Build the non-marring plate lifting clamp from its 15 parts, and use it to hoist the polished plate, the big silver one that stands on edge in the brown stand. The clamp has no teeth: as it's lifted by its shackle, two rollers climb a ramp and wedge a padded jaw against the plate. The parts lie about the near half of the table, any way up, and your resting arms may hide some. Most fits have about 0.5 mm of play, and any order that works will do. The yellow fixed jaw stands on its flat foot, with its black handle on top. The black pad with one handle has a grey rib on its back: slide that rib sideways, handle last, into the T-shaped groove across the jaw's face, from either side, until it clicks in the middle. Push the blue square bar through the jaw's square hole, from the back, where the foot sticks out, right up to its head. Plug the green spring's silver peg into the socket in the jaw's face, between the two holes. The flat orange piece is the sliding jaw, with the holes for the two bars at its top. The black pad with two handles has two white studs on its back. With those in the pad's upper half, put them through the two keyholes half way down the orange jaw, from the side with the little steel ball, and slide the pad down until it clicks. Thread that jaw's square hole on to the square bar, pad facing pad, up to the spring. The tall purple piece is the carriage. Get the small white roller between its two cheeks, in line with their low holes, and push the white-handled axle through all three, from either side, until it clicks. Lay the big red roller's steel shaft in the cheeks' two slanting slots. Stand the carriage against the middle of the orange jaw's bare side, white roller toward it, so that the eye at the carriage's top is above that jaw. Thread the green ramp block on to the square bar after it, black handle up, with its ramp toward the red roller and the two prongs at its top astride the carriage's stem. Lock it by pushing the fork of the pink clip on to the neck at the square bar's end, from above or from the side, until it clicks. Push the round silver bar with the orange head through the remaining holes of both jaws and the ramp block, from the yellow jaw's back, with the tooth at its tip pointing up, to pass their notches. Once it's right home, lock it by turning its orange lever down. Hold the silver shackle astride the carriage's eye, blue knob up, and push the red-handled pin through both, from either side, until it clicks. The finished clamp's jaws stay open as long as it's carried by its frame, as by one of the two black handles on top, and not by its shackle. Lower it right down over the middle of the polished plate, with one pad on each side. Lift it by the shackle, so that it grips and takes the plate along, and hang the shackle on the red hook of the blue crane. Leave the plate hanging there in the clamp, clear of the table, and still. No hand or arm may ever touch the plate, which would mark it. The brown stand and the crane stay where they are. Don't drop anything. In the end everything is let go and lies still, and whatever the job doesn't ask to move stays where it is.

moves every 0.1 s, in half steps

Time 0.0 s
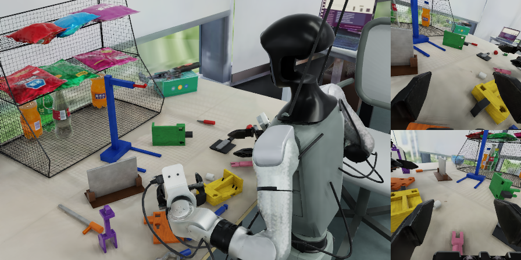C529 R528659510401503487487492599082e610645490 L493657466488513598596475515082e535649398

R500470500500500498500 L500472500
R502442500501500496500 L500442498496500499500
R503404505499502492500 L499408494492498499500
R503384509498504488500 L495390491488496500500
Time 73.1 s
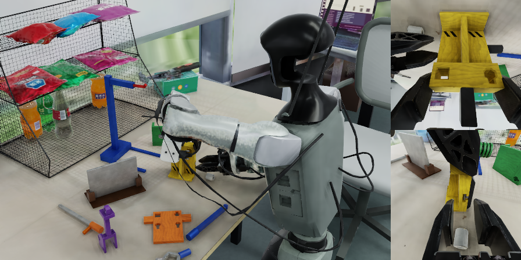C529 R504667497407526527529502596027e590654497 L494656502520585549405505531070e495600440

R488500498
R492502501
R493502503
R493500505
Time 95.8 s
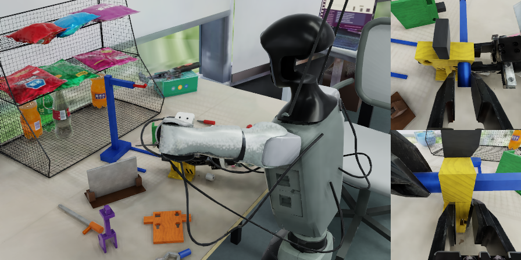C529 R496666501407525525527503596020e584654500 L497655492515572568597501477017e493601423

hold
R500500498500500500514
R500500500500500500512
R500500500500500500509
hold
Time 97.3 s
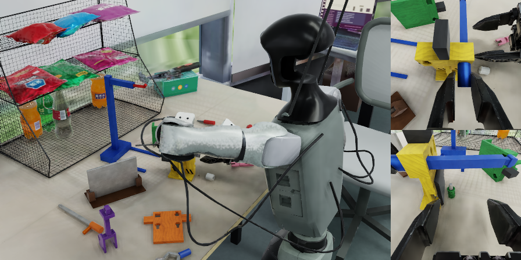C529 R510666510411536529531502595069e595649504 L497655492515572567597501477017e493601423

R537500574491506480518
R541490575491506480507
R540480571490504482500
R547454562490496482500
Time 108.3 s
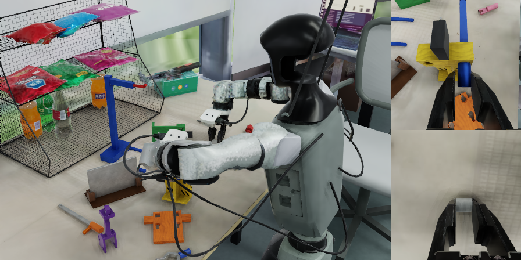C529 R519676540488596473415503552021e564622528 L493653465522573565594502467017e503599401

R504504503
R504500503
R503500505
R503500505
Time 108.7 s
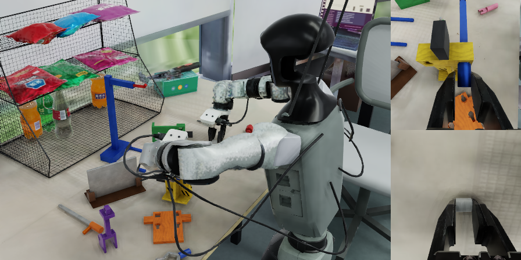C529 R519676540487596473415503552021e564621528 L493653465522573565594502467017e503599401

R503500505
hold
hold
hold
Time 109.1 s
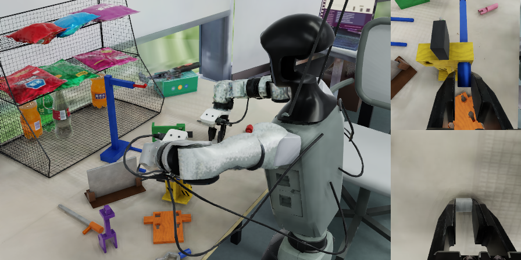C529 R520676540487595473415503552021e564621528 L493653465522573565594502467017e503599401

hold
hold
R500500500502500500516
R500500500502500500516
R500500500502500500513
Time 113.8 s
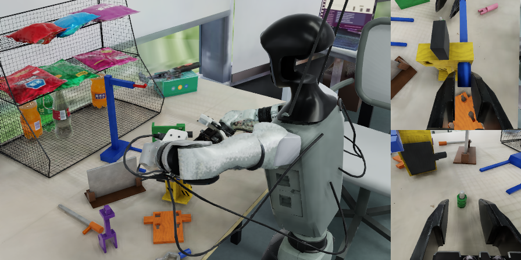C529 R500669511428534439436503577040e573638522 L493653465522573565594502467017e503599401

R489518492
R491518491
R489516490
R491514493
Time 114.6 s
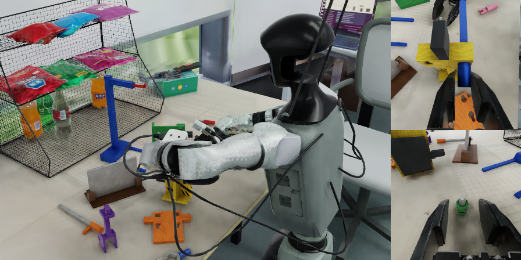C529 R496673508428534440437503577040e569639520 L493653465522573565594502467017e503599401

R499510496
R502506498
R502506498
R502506498502500498460
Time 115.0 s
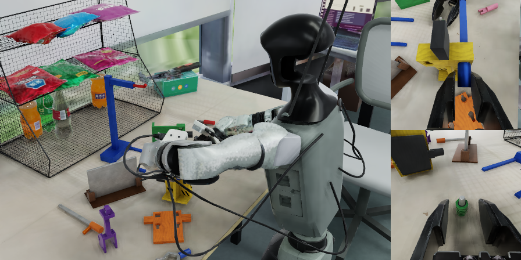C529 R495673508428535440437503577040e568639520 L493653465522573565594502467017e503599401

R503506496502500498460
R503504496502498500475
R504504501502498498485
R502504502500500500485
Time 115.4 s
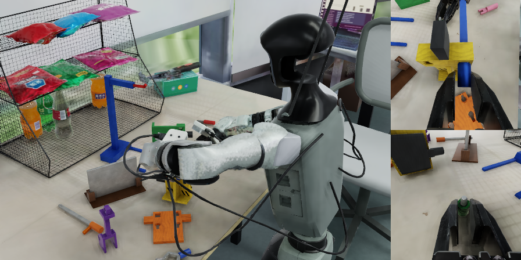C529 R495673508428535440437502577015e568639520 L493653465522573565594502467017e503599401

R502502500500500500485
hold
hold
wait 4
R500482502501496494490
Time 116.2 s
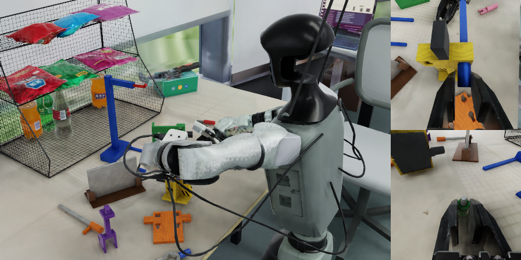C529 R496673508428536440436502577015e568639520 L493653465522573565594502467017e503599401

R502464502504494488490
R504460503506486475490
R504464499507482469490
R506476503510480463490
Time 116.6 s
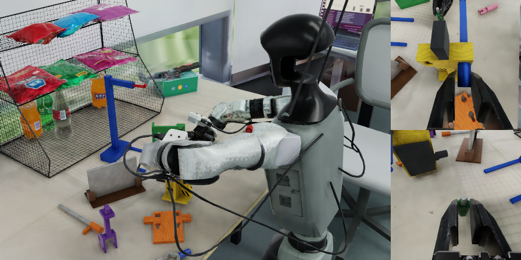C529 R496667509440548437430507572015e566632524 L493653465522573565594502467017e503599401

R509486507512482459490
R510492512516484458490
R514496516519488456490
R514500514521490457490
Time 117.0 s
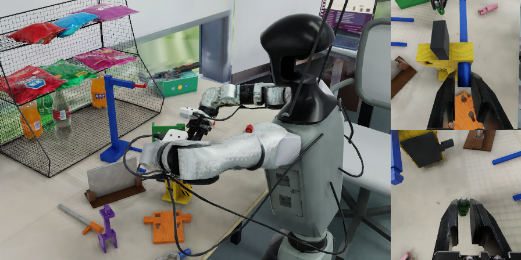C529 R497664510460567437426517565015e559624525 L493653465522573565594502467017e503599401

R510498514522492459490
R511502518526494461490
R513504520528496462490
R511504520532498462490
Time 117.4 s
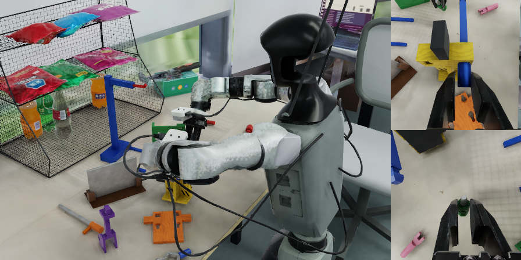C529 R499664512481582447426524563015e551618523 L493653465522573565594502467017e503599401

R509506522534502465490
R509508522535506467490
R510508526537508469490
R510510528541512472490
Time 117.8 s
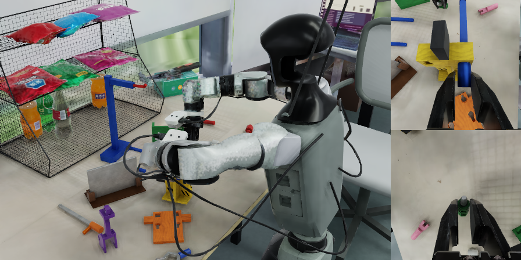C529 R501665514498593464431525568015e544614518 L493653465522573565594502467017e503599401

R510512530542514474490
R508514529544518478490
R505514531545520482490
R505516531546522487490
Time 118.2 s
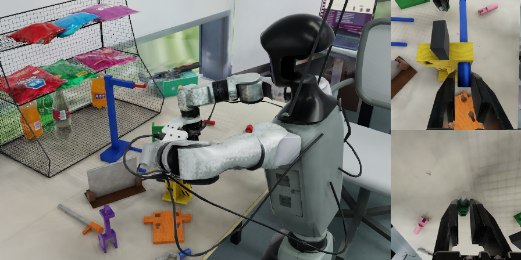C529 R502669516509599486439517578015e539614512 L493653465522573565594502467017e503599401

R504516531544522492490e476496468
R502510527535518495490e482494473
R501506520521514497490
R502508516514510500490
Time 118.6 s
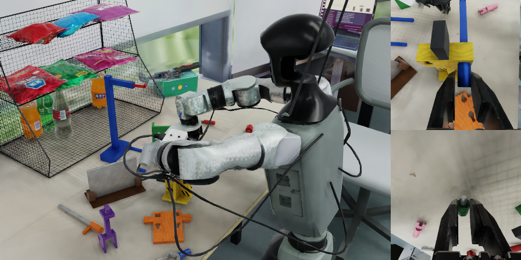C529 R503672518513599501446506584015e536615508 L493653465522573565594502467017e503599401

R498508516512508502490
R498506512508504501490
R497506510506504501490
R498506512506502501490
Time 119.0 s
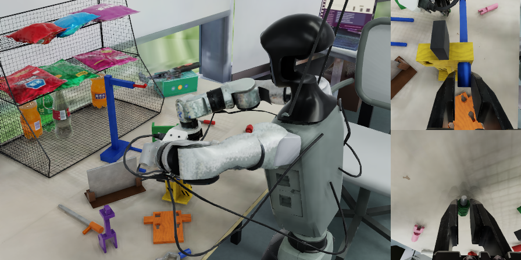C529 R503675518513599503448504585015e536616507 L493653465522573565594502467017e503599401

R499506510506502501490
R496500512
R497498510
R497498510
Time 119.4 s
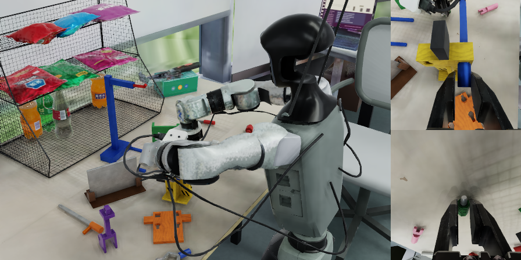C529 R503675518513599503449504586015e536616506 L493653465522573565594502467017e503599401

R497498510
R497498510
R499498510
R499498508
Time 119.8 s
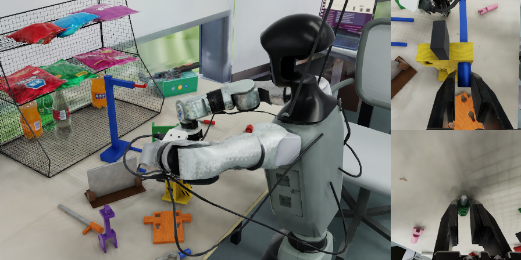C529 R503675518513599504448503586015e536616506 L493653465522573565594502467017e503599401

R499498508
R499498510
R499498510
R499498508
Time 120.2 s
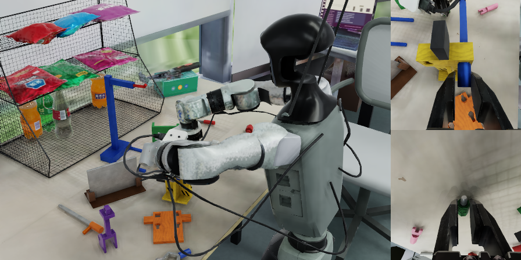C529 R503675519512599504448503585015e536616506 L493653465522573565594502467017e503599401

R499498506
R499498504
hold
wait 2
R498498500500500500517
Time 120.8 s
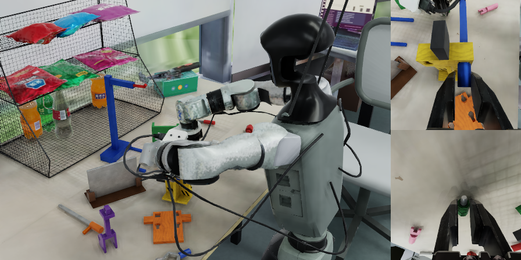C529 R503675519512599506448502586016e536617506 L493653465522573565594502467017e503599401

R498498500500500500517
R500498500500500500514
hold
hold
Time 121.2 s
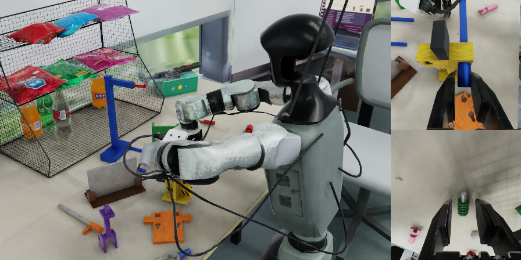C529 R503675519512599506448501585031e536616506 L493653465522573565594502467017e503599401

hold
hold
R502488502491498503500
R502480502483496504500
R505484495468490509508 L506500513
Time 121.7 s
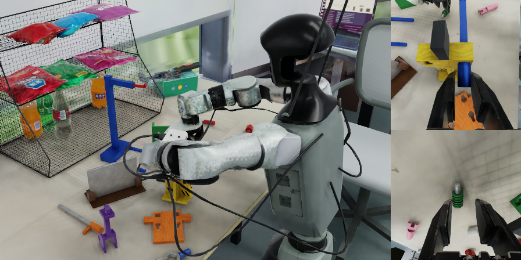C529 R503673522510599502448504585033e538615510 L493653465522573565594502467017e502599402

R506494489459488514508 L514498528
R506500485454486522505 L519498537
R503502480456488526500 L518496541
R499498482469492520500 L510498526
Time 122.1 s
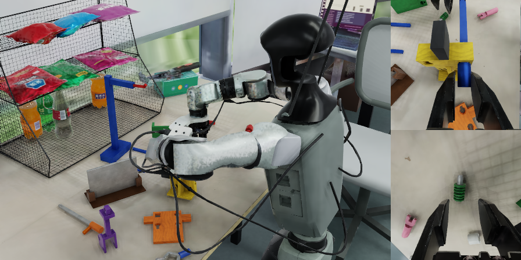C529 R506672523500598481443516581039e546615519 L496653470523573565594501466017e500599405

R497496481472494524500 L509496524
R498496486471496530500 L509496524502496500490
R500496488476498525500 L507496519
R493490481475498531500 L506496515
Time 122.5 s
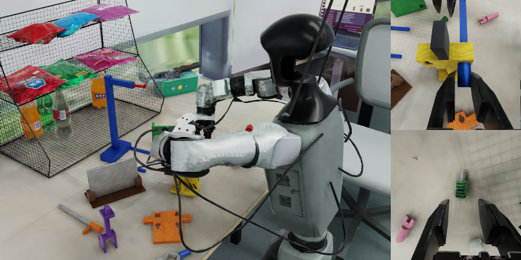C529 R507672523487594468441519578039e554616525 L497653473522573565595501467017e499599407

R496492485474502537500 L504496513
R501490496475508545500 L504498513
R493484491477508549500 L503502509
R489478490482510552500 L501504506
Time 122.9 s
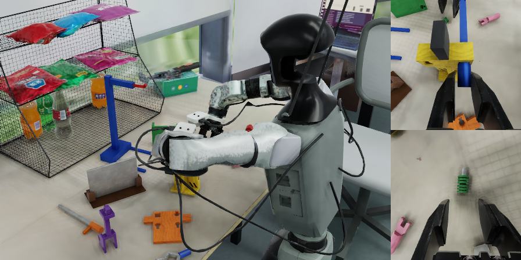C529 R509674524466585459442515580039e565620529 L498654475521573565595501468017e498599408

R489480490484510552500 L499506504
R487480490488512551500 L499504504
R483482491490512551500 L500506502
R483480491493508535500 L498506500
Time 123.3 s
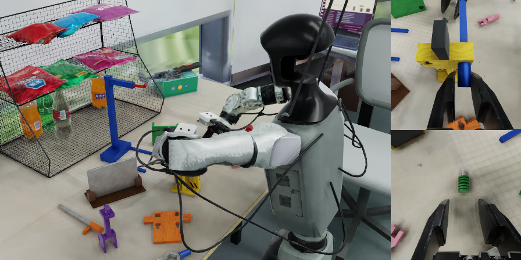C529 R510674523443571459445505583039e576624529 L498654475522572566595501467017e498600408

R483478493495502521500 L498504500
R488482496497502510500
R494488497497502506500 L498502500
R494488497497502506500 L498502500
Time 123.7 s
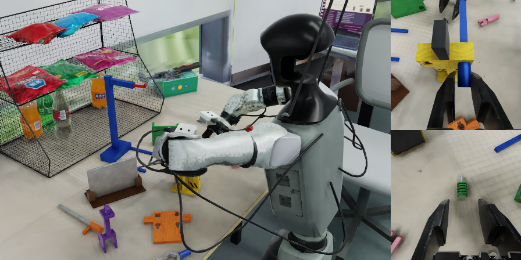C529 R508673523440568459445502584039e577624529 L499654475522572566595501468017e498600408

R496490499 L498504500
R498494500 L498502500
hold
hold
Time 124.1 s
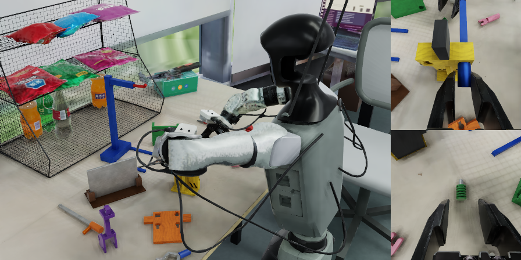C529 R508672523438567458446502584039e577624529 L499655476522572566595501467017e498600408

hold
hold
R495508495 L500502498
R489514492
R487518492498500498500
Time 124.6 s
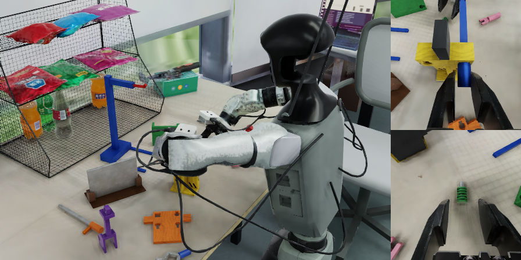C529 R507673522438566458446503584039e576625529 L498655475521572566595501468017e498600408

R491518495
R492516497 L502500498
R493514495 L505500497
R491514495 L503500496500500502490
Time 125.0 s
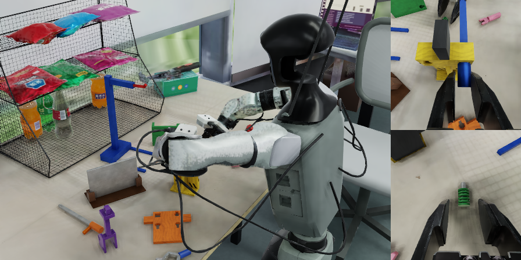C529 R506675521438566457446505584039e575627528 L498655475521572566595502468017e498600408

R492510497 L503502496
R494506499 L504502499
hold
hold
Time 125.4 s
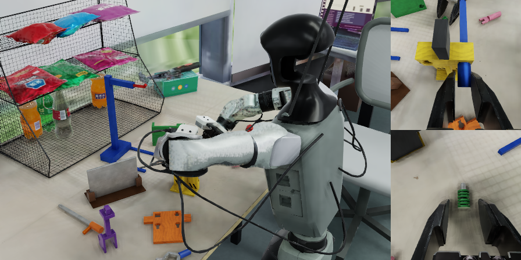C529 R505676520438566457446504584039e574628528 L499655475520573566595503468017e498600408

R498502500502498500460
R498502500502498500460
R498502500502500500475
R500500498500500500485
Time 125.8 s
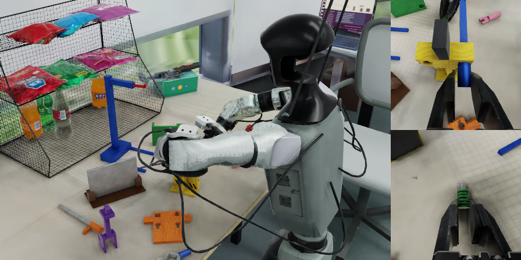C529 R505676521438566458446504584015e574628528 L499655475520573566595503468017e498600408

R500500498500500500485
R500500498500500500486
hold
hold
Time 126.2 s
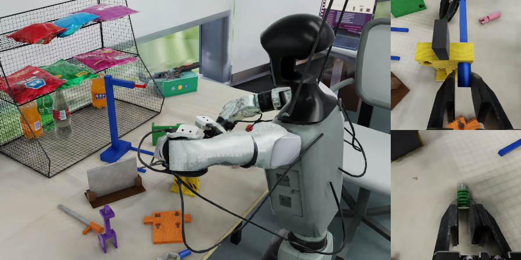C529 R504676520438566458446503584015e574627528 L499655475520573566595503468017e498600408

hold
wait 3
R502478500
R502454500
R495444481497486495490
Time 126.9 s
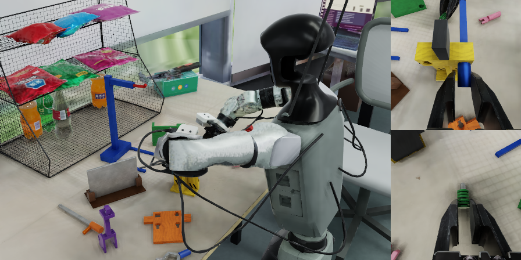C529 R505672521439567458445503584015e574625529 L499655475520573566595503468017e498600408

R486446459493472493490
R487456450494464489490
R493466450494462485490
R495468455496460483490
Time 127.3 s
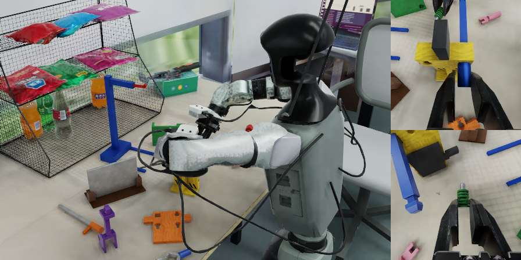C529 R502663512453568444429509570015e567621529 L499655475520573566595503468017e498600408

R493466452496460485490
R494466457496462485490
R494466457496462485490
R492464456496462485490
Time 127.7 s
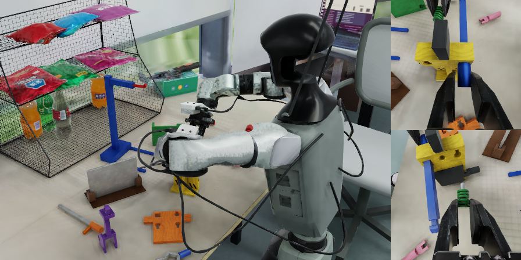C529 R501656504475570433415517550015e558617527 L499655475520573566595503468017e498600408

R493464454496460485490
R498480471499476490490
R502496484501488494490
R506506489
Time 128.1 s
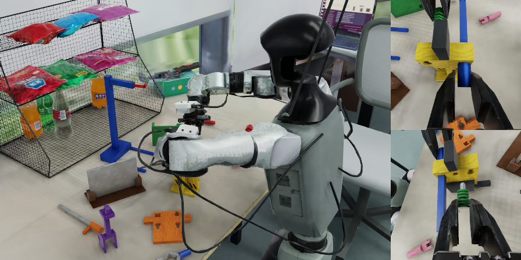C529 R500653499488570430410522537015e551616524 L499655475520573566595503468017e498600408

R506506487500496498490
R504504484
R503502492
R501500496
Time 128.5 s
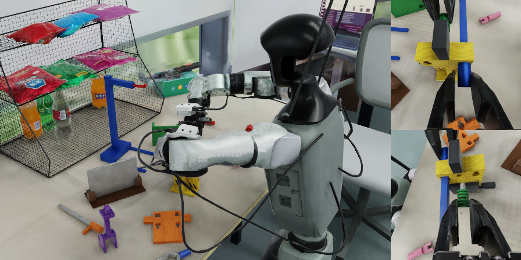C529 R501654497490570430409522536015e551616524 L499655475520573566595503468017e498600408

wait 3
R499500496
R499500492500498500490
R502500488502498500490
R502500486
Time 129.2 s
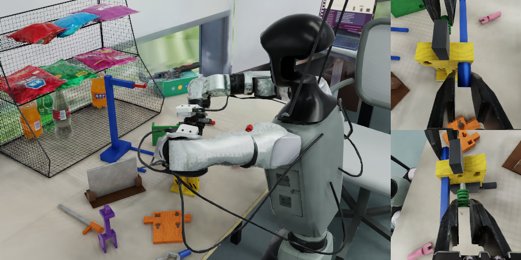C529 R501654496490571430409522535015e551616524 L499655475520573566595503468017e498600408

R500498486
R498498490
R497498493
R499498494e496488499
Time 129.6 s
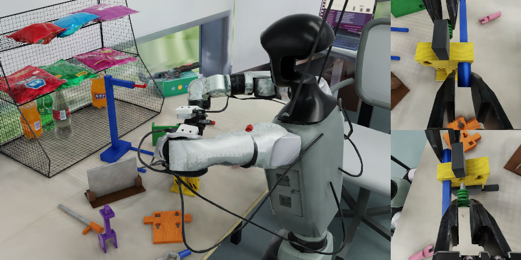C529 R501655495490571431409522536015e551616524 L499655475520573566595503468017e498600408

R499496496e496488499
R499496496
hold
R498496500
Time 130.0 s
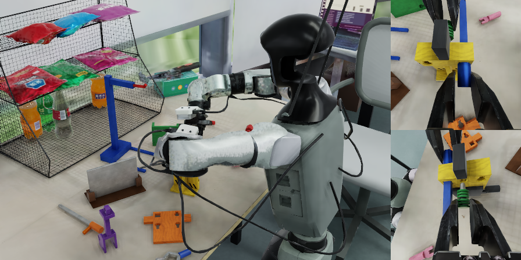C529 R501655494490571430409522535015e551615524 L499655475520573566595503468017e498600408

R498496500
R498496500
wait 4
R498500500
hold
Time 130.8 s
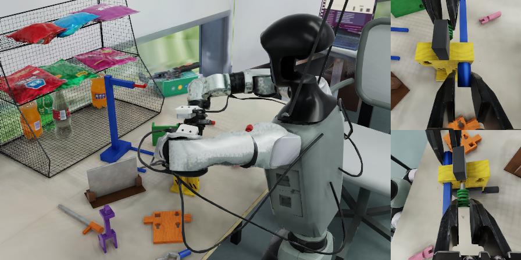C529 R501654494490571430409521535015e551614524 L499655475520573566595503468017e498600408

R498502498
R499502496
R497502493
R497502491
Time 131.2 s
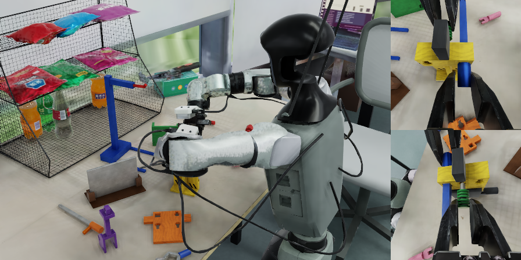C529 R501654493490571430409521535015e551614523 L499655475520573566595503468017e498600408

R497502491
R497502491
R498500490
R498500490
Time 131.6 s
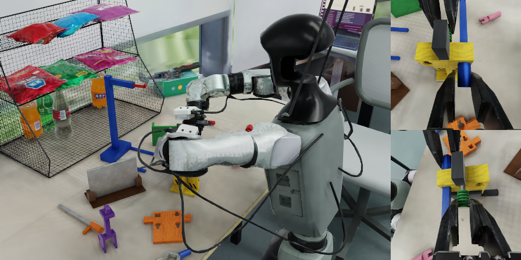C529 R500654492490571430409522535015e550614523 L499655475520573566595503468017e498600408

R498502490
R498502490
R498502490
R498502490
